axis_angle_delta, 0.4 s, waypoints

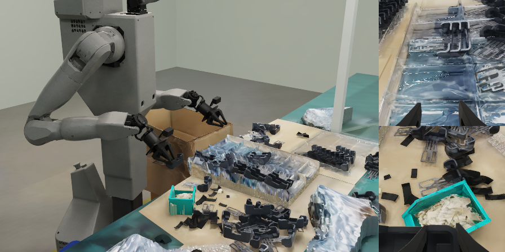R 360 -271 185, 78 -15 -61, -19 -98 1, 26. L 442 207 195, 86 -21 -47, -28 -96 -7, 35. Camera 957 -1721 909, -32 88 -34, 94 34 0

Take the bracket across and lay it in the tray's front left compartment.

right position: 6.9 14.7 0.9; rotation: -0.10 -0.11 0.99 26.3; gripper: 0.0
left position: 0.1 -2.9 1.7; rotation: 0.31 0.23 -0.92 10.4; gripper: 3.6
